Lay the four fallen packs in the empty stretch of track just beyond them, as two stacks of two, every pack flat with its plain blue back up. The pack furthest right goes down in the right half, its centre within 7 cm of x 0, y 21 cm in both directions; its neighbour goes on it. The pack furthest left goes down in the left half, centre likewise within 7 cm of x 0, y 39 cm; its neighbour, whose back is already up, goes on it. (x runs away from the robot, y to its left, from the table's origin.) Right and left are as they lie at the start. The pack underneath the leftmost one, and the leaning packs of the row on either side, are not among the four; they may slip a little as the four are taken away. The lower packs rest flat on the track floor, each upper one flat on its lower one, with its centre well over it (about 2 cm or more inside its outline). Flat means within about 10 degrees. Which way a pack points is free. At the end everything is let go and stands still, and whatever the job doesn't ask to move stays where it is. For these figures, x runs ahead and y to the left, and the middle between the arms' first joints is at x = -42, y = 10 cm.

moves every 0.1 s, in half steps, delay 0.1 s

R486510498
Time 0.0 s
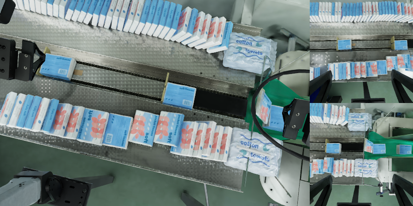C574 R580612273510588547598500480098 L437611307511587549597500477099

R469520499498496500500
R433540496498494500500
R404550497500492498500
R384560494504492497500
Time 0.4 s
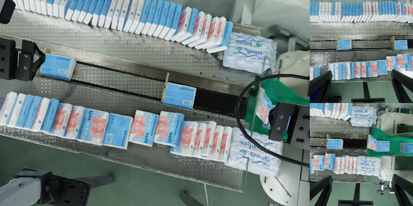C574 R570620272506590542599500487098 L437611307511587549597500477099

R380564496504496497500
R383568502506500497500
R384570506506502499500
R384570510506504501500
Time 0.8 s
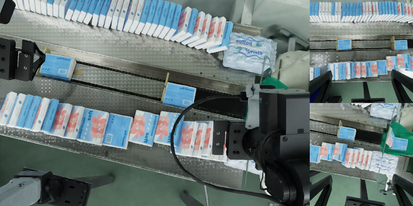C574 R549632270501592539600499499098 L437611307511587549597500477099

R382568510508506501500
R379568515509506503500
R375576515506504501500
R375578515505504503500
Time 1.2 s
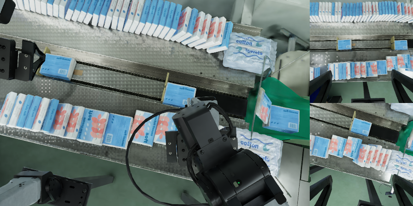C574 R525647268499593536600498507098 L437611307511587549597500477099

R371578516505502503500
R369578514505502505500
R364578513505500505500
R362578511505498505500
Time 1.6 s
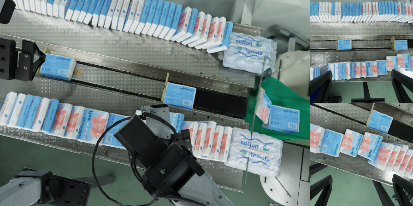C574 R504662267499595532599497513098 L437611307511587549597500477099

R358574514505496507500
R351566517507496509500
R347562520508494511500
R367566518507494509500
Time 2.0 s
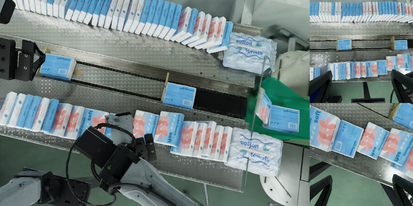C574 R486676266498595530598496519098 L437611307511587549597500477099

R387570517505496507500
R428570519505498505500
R455568521505500505500
R477550520505502505500
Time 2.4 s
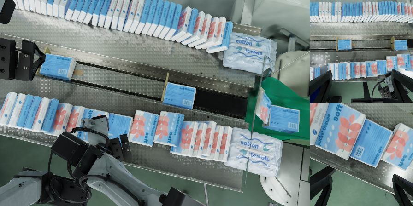C574 R470689267495595530597498523098 L437611307511587549597500477099

R486538516505502505500
R494524511
R499518504
R502514502
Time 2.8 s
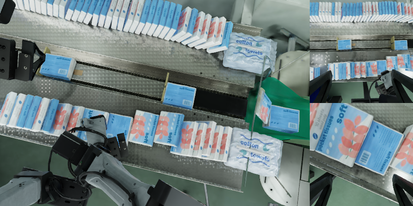C574 R467694269492595532597501523098 L437611307511587549597500477099

R506514499
R508516499
R508516499
R508514499
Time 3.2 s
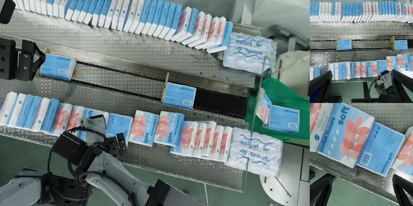C574 R467695269492594532597501523098 L437611307511587549597500477099

R506508499
R504502499
hold
hold
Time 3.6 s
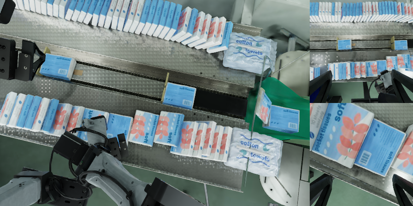C574 R468696269493595531597500523098 L437611307511587549597500477099

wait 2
R505506503
R507514503
R509530507
R510542511
R509542517
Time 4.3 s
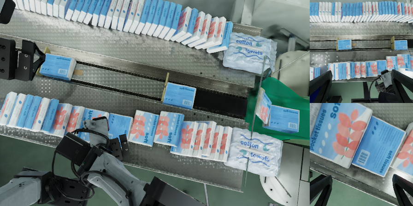C574 R469698269494595531598499522098 L437611307511587549597500477099

R506536523
R505510534503496506500
R508490541505496507500
R518484540503496506500
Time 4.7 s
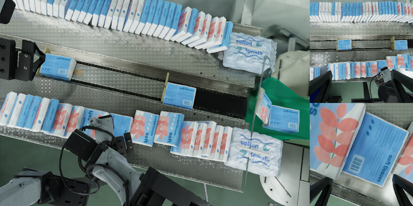C574 R472704272495595532598499521098 L437611307511587549597500477099

R522482537503494506500
R523480533503494508500
R521476531501492508500
R512458526502492510500
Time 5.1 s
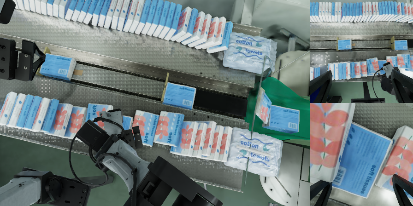C574 R479706277497595531598497520098 L437611307511587549597500477099

R507446521501494508500
R485426510503492508500
R466410503505492507500
R440424505503498506500
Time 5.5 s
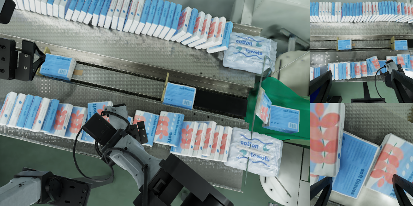C574 R482702280497595532598497520098 L437611307511587549597500477099

R419440511503506506500
R403456515501514504500
R409484512498522498500
R440508507493524495500
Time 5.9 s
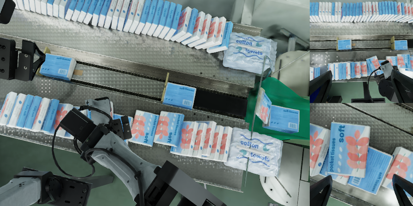C574 R465693284493593535598501517098 L437611307511587549597500477099

R465512507491524495500
R492504501493518495500
R498496500496512499500
R504492499498506498500
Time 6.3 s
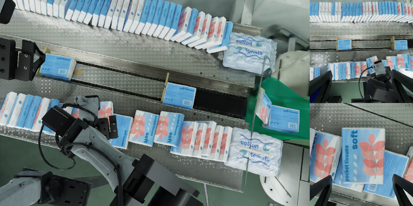C574 R461696284497594533600500509098 L437611307511587549597500477099

R500490500
R498490502
R496490503
R495490505
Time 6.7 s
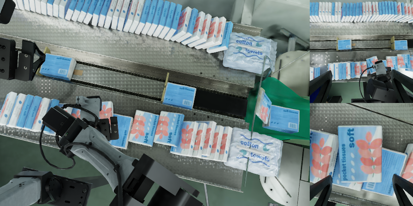C574 R461696284499595532600499507098 L437611307511587549597500477099

R494492503
R496496503
hold
hold
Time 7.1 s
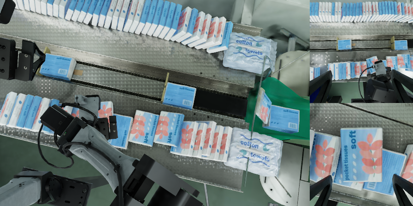C574 R461694284498595532600499507098 L437611307511587549597500477099

hold
R502516498
R505528495
R505548495
R509566493
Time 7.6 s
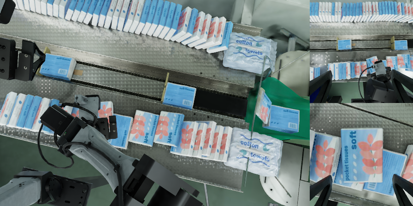C574 R461695284498594533600500507098 L437611307511587549597500477099

R509574493
R507570495
R502552498
R498538500
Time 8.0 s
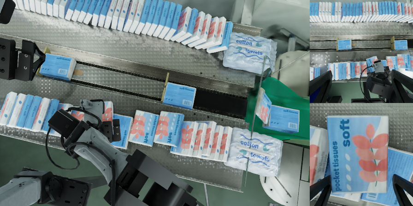C574 R462704283500595532600498507098 L437611307511587549597500477099

R496514501503500504495
R498498500500500502495
R500496498500500500474 L504504501497498494500
R502496498500500500476 L509510503494498489500
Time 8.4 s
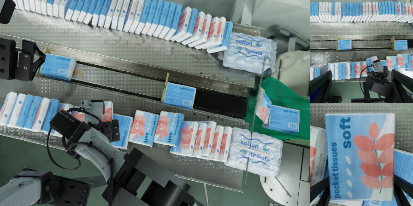C574 R461706284499595532600499507083 L437611307511587549597500477099

R502496498500500500487 L519524505488494474500
R500496498500500500488 L530538508479492459500
R500496498500500502488 L538550512471488446500
L547554515470486438500
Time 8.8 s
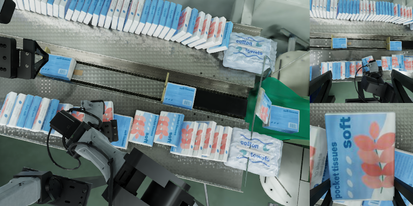C574 R462706284499595532600499507083 L439615308521588543597486482099

R500488498 L555552516470486434500
R500480498 L557546513471486432500
R500460500 L557542515473486429500
R500440500 L557540515473486429500
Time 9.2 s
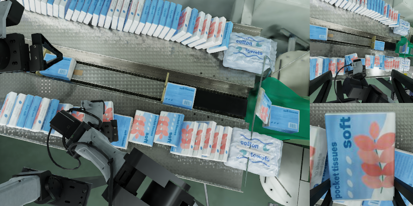C574 R462706284499595532600499507083 L444624309540585533591460493099

R501416504501502506490 L557538515473484427500
R502398510500502512490 L557536517473484427500
R514392522498506529490 L555534518473484427500
R527398532492510542490 L554532520473484427500
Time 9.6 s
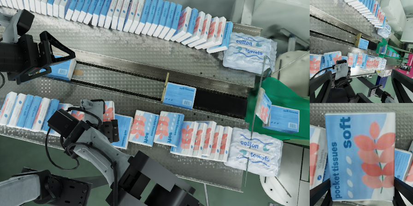C574 R463698283498595531600500506083 L452634311565572525572431512099

R555414540486514555490 L552530520473484427500
R562430545482514566490 L552528520475484429500
R553436544483510573490 L552530522478486437500
R539430545484506579490 L552530524481488442500
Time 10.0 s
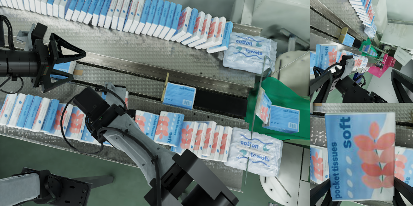C574 R476689290483595525598520492083 L458642312580556523550418527099

R527422544489504585490 L551530527486492450500
R525416543491504586490 L551528527487494455500
R514412538493504586490 L544524526490494461500
R501408534493504586490 L540522524492494463500
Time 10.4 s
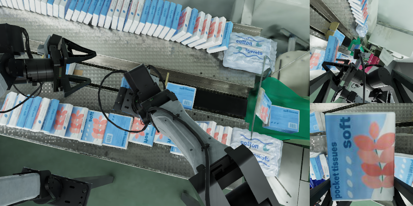C574 R490683299452585520581552474083 L466651315589540524529412539099

R482406529493504586490 L536520521493496467500
R473402524493504586490 L534518521493496469500
R471400521493506586490 L533514519495498470500
R473398520493508586490 L531514515496498472500
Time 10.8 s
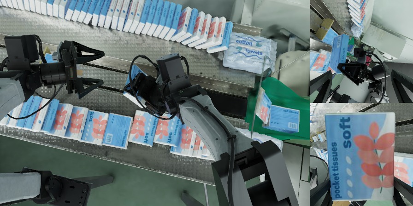C574 R491677303430568521559572463083 L470656317591531526517412544099

R477398522493508584490 L530512514498500474500
R482396525496508582490 L528510514498500476500
R483402523499504573490 L526508512499500478500
R487414518500502565490 L524506510499500478500
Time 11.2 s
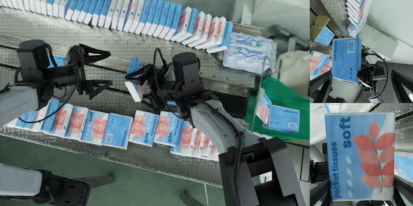C574 R489667308412539527523584451083 L475662319593522528506413549099

R487434510502498552490 L519502507501502482500
R492450503502496540490 L515498504502502486500
R493460497506494527490 L510490498504504489500
R497466494509492519490 L507490495505504493500
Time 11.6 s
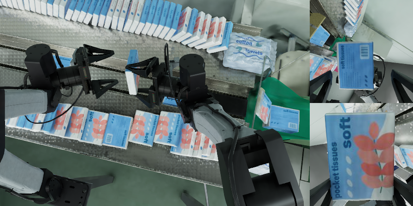C574 R488662311408524529505585447083 L477664321594517529500414550099

R498474490512492512490 L505496491501504496500
R500484488509492509490 L504502489
R500490488509492507490 L504506489
R500492488509492505490 L504506489
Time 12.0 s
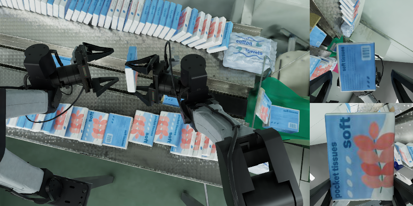C574 R488659311407520530501585448083 L477662322594515530498413548099

R500492490509492503490 L502506490
R499494494507494503490 L503504491
R499496496506496501490 L501502496
hold
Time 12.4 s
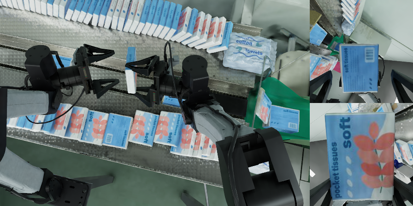C574 R488658310405517527501586450083 L478663320595514528498413549099

hold
hold
hold
L508500499502500500500
